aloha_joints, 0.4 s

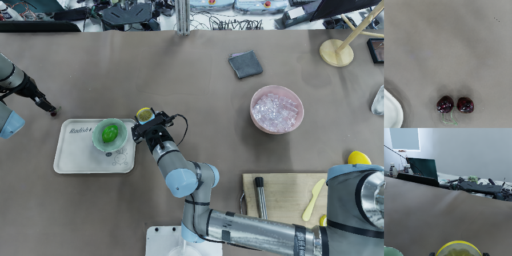R joints 13 -39 63 -21 48 35, 493 126 140, 81 45 -37, 49 -87 1, 58. L joints -60 -107 -79 -112 -128 -173, 585 531 65, 0 0 -100, 73 69 0, 76. Camera 198 -31 823, 34 -1 -94, -2 -100 0
[-1.044, -1.867, -1.385, -1.949, -2.228, -3.023, 0.87, 0.230, -0.680, 1.101, -0.360, 0.835, 0.610, 0.66]

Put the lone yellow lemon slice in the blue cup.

[-1.044, -1.867, -1.385, -1.949, -2.228, -3.023, 0.87, 0.224, -0.663, 1.030, -0.305, 0.831, 0.610, 0.20]
